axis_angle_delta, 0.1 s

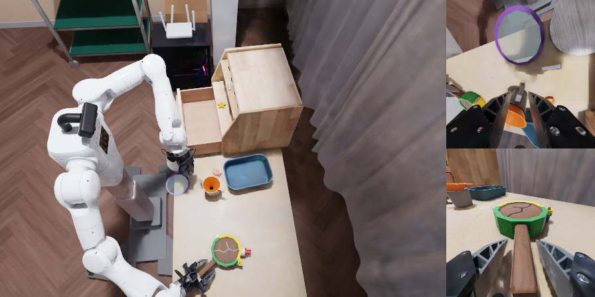R 429 -461 24, 75 54 -38, 59 -81 0, 51. L 379 -26 105, 23 -35 -91, 29 92 -27, 29. Camera 472 -586 1431, 5 46 -89, 100 -9 1

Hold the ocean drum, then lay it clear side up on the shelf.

right position: 0.6 0.4 -0.6; rotation: 0.65 -0.26 -0.72 0.1; gripper: 5.0
left position: -3.3 1.6 0.3; rotation: -0.81 -0.16 0.56 14.2; gripper: 3.0
